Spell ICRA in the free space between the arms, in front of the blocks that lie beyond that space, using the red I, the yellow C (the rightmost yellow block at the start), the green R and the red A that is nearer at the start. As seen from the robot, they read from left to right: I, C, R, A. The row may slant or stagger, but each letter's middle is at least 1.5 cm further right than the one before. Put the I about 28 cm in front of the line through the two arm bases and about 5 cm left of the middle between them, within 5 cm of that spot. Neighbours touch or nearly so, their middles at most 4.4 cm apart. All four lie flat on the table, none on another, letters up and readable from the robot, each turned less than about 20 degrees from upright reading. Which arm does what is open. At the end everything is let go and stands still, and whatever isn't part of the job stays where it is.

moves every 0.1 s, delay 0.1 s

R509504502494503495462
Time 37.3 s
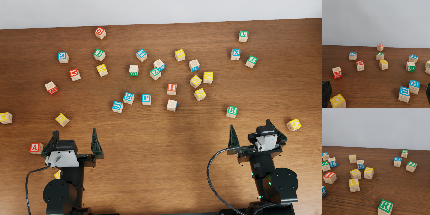C568 R564679310487507599599501513100 L445679306495505600600498505101

R517508504487505491462
R533512508475508483481
R544503510470507477500
R552501514464503474500
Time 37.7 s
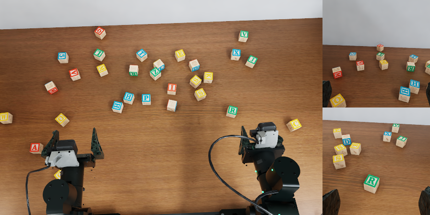C568 R572689311497534594600495505063 L445679306495505600600498505101

R554504516460498474500
R557507519457493478500
R561508521455490482500
R567511523455486488500
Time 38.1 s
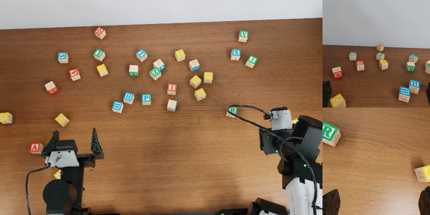C568 R589698312508580559598482511063 L445679306495505600600498505101

R571514523455484494500
R564517523464484499500
R556522523472484503500
R538519517485488502500
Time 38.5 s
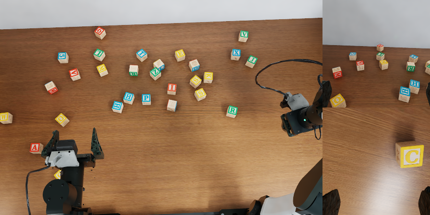C568 R608707317501600509596496529063 L445679306495505600600498505101

R525516513494491500500
R513505508500494498500
R510498509502496498500
R509496508502498498500
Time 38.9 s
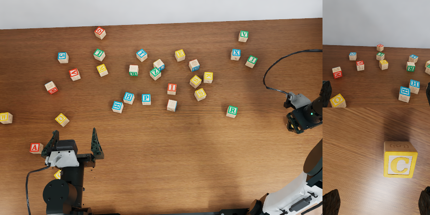C568 R614713318497600497593504537063 L445679306495505600600498505101

R509496508
R509496508
R509496508
R507497506
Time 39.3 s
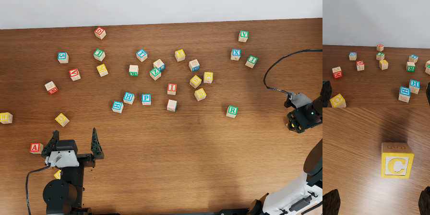C568 R615713319498600498592503538063 L445679306495505600600498505101

R504499503
R502500501
hold
hold
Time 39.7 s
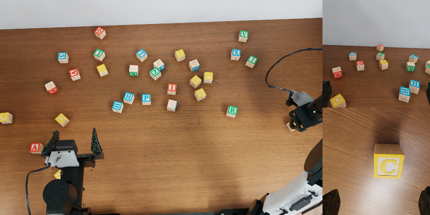C568 R616712320499600499592502538063 L445679306495505600600498505101

hold
R501508501500501500500
R503516502500503500500
R502526500
R499533496498502501500
R495531492496502502500
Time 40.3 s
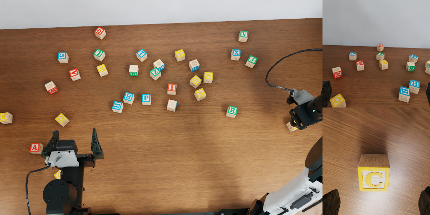C568 R619716323501600503592498538063 L445679306495505600600498505101

R492528488495502503500
R494521491496502502500
R495517493497502502500
R494513493497502502500
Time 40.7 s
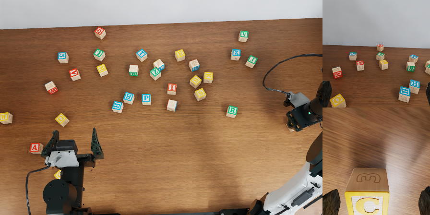C568 R619723324501600502593499538063 L445679306495505600600498505101

R494510492497502502500
R494508492497502502500
R494507492498502502500
R494507492498502502500
R494506492498502502500
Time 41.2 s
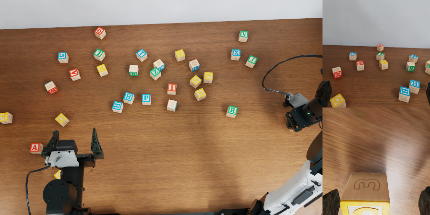C568 R619724324500600501593499538063 L445679306495505600600498505101

R494505492498501502500
R496503495
R498502497
hold
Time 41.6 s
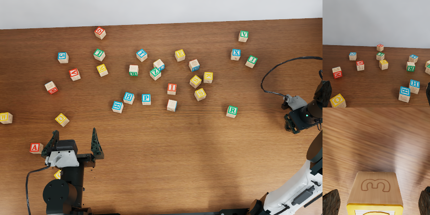C568 R618725322499600499593501537063 L445679306495505600600498505101

hold
hold
hold
R500499500500500500460
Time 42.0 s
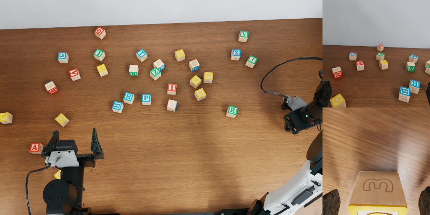C568 R618726322499600499593502537063 L445679306495505600600498505101

R500499500500500500460
R500499501500500500472
R500499500500500500485
R500499501500500500486
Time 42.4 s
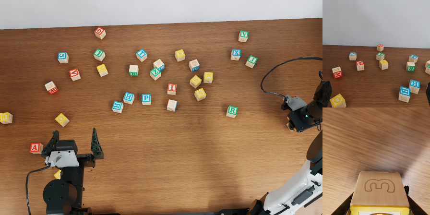C568 R618726322499600499593502537029 L445679306495505600600498505101

R500499500500500500486
R504482508504500497490
R509465515507500495490
R505451515508501495490
R502439516509501494490
R476449511507502496490
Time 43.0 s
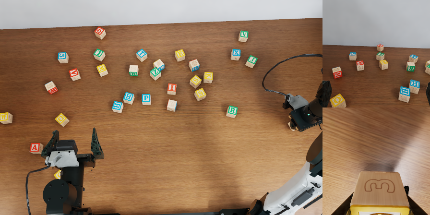C568 R617720321499600498593502536029 L445679306495505600600498505101

R452465505504504498490
R426483498500505500490
R414495489497507502490
R414495489498510501490
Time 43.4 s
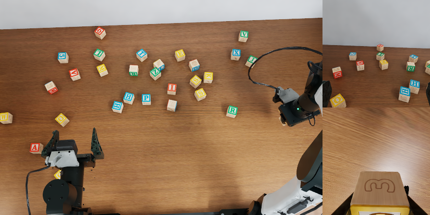C568 R602712322500600500594500535029 L445679306495505600600498505101

R417491492500512500490
R418489495503514499490
R418490495503515499490
R418492494502515500490
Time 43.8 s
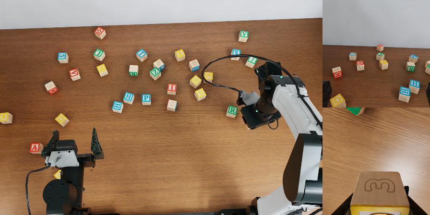C568 R573711319500600497595501531029 L445679306495505600600498505101

R418493494502515500490
R418495494502515500490
R417495498503515500490
R416498501503516501490
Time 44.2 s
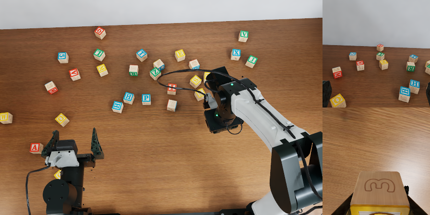C568 R546711316501600497597500524029 L445679306495505600600498505101

R415500501502516501490
R419503500502515501490
R423505499502513501490
R437512499502511501490
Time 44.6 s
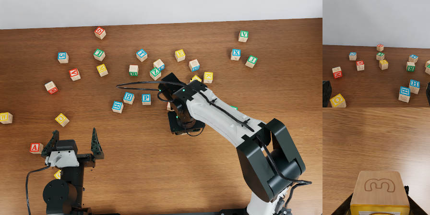C568 R519713315501600498599499514029 L445679306495505600600498505101

R448519500501510501490
R468524501501507501490
R480526503502505502490
R488519502502502502490
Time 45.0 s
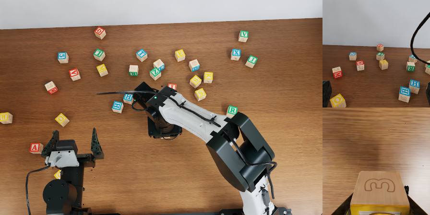C568 R505721314502600498600498506029 L445679306495505600600498505101

R494517497
R497513494
R498509494
R497505495
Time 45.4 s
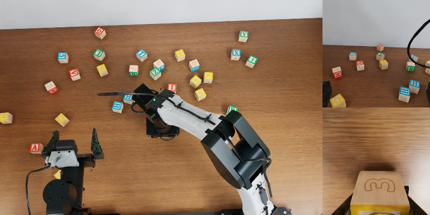C568 R504725316500600499600500503029 L445679306495505600600498505101

R496504495
R496504495
R496504495
R497504495
R498503496
R499502498
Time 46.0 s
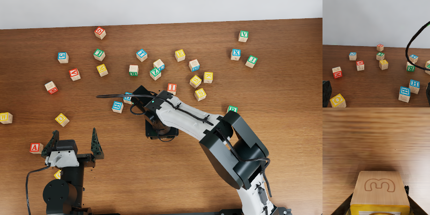C568 R503726315500600499600500504029 L445679306495505600600498505101

R500502499
R500502499
R500502499
R500502499
R500502499
R500502499
R500502499
R500502499
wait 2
R500501499499500500534
R500501499499500500534
R500500500500500500521
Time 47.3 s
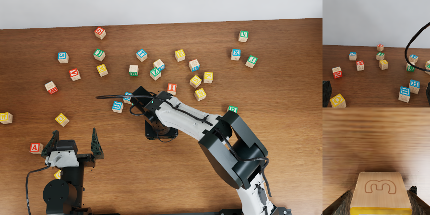C568 R503727314501600498600499505050 L445679306495505600600498505101

R500496502
R500496502
R500496502
R494478507503500503500
R488461513506500506500
R487446514507500507500
R486434515508500508500
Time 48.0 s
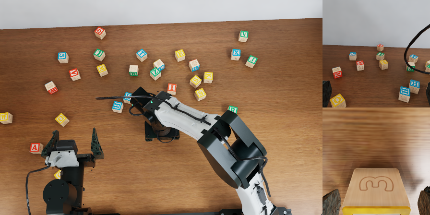C568 R504725313503600497600498505061 L445679306495505600600498505101

R501432514507495507500
R515438514505489505500
R541458518503476502500
R561475527502466502500
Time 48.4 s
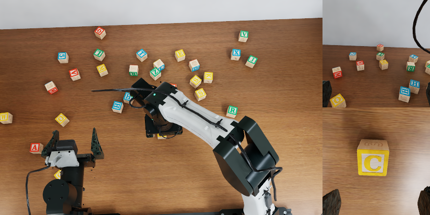C568 R506711314501600497599499511061 L445679306495505600600498505101

R575484530502457501500
R579487527502451501500
R576487526503447502500
R575486527504445503500
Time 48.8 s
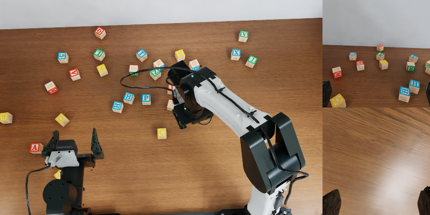C568 R530710322502600494590501543061 L445679306495505600600498505101

R574488527504445503500
R573491526504445502500
R563496523504450501500
R554501520504455501500
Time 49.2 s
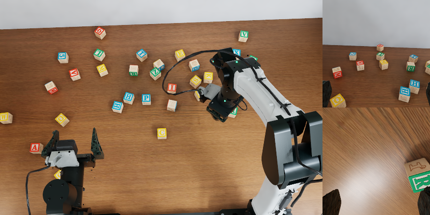C568 R555710330500600495561504579061 L445679306495505600600498505101

R535506514503466500500
R522511509501477499500
R511509504500486499500
R507505500499493499500
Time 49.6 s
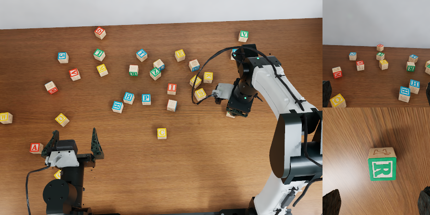C568 R565712334500600499534501594061 L445679306495505600600498505101

R507501500500497499500
R507500501
R507500501
R507499501
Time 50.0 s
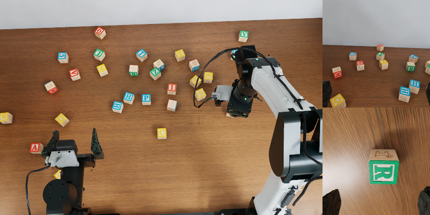C568 R565713334500600499530501595061 L445679306495505600600498505101

R506499501
R504499501
R502499501
hold
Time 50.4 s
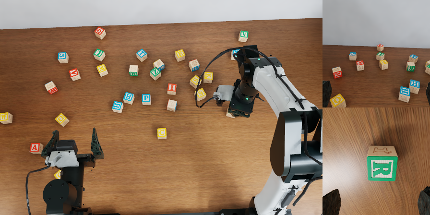C568 R566713334500600499530501595061 L445679306495505600600498505101

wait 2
R499507499
R497514497
R497525496
R498531495
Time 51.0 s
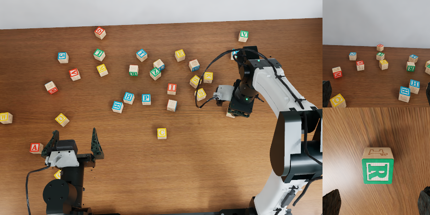C568 R566715335500600501530499595061 L445679306495505600600498505101

R497528495
R497522495
R497514499
R497512502
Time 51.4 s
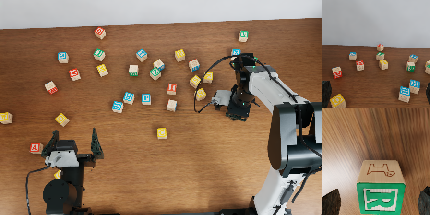C568 R566723335500600500530500595061 L445679306495505600600498505101

R497509500
R497505500
R497502500
R497501500
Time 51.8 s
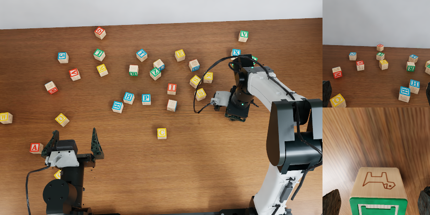C568 R566725335500600499530501595061 L445679306495505600600498505101

R497501500
R497501500
R498501500
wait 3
R499501499499500500460
R499501499499500500460
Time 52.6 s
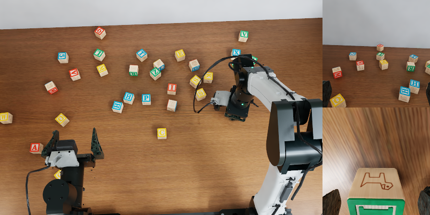C568 R566725335500600499530501595051 L445679306495505600600498505101

R499500499499500500473
R499500500500500500485
R500500500500500500486
R500500500500500500486
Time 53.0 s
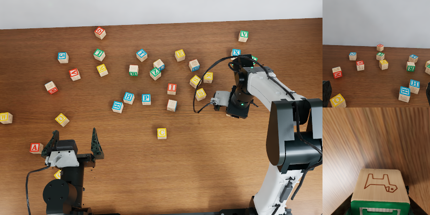C568 R566725335500600499531501595029 L445679306495505600600498505101

R499484508504500501490
R499467517508500501490
R498455517509500501490
R498444518510500501490
R484444507508497500490
R469449498506494500490
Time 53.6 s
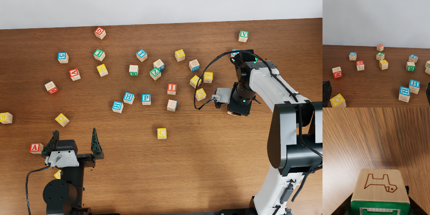C568 R566718335500600497531502595029 L445679306495505600600498505101

R449463487504489501490
R437474482503488501490
R431479481504487501490
R430480480504488502490
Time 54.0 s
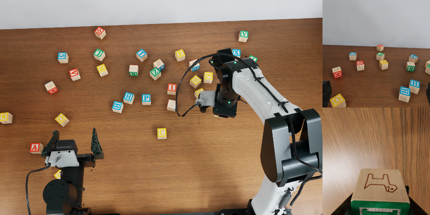C568 R550712329502600495517505598029 L445679306495505600600498505101

R431482481505489503490
R432484484506490503490
R440490489506491504490
R448497492504493503490
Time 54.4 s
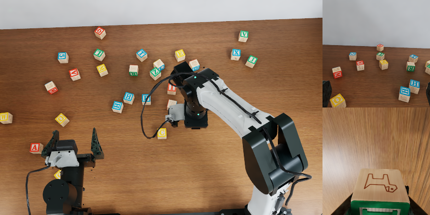C568 R527710320503600496500504600029 L445679306495505600600498505101

R468506496502497502490
R480509502502499502490
R490503505503501503490
R494499504502501502490
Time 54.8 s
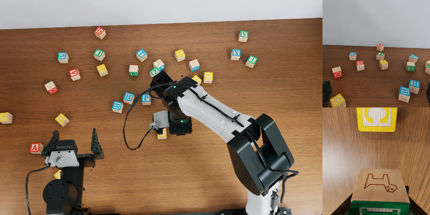C568 R517713317503600497495503600029 L445679306495505600600498505101

R496497502
R497497501
R497497501
R497497501
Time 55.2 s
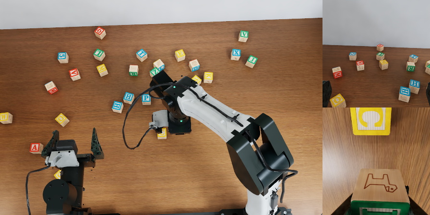C568 R517713318502600498496502600029 L445679306495505600600498505101

R497497501
R497497501
R497498501
R498498501
R498498502
R498498502
R498498502
R498498502
R498498501
R498498501
R499498501
R499498501
R499498501
R499498501
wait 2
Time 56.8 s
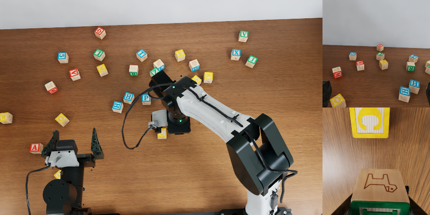C568 R516713318502600499496501600029 L445679306495505600600498505101

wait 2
R500507500
R500515500
R501525498
R506534493497500498490
R510537488494500496490
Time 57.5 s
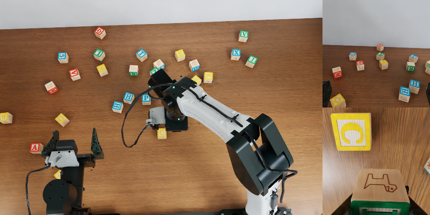C568 R514714322497600504496496600029 L445679306495505600600498505101

R512535486493500495490
R511527484494500495490
R511521481495500496490
R507519479495500496490
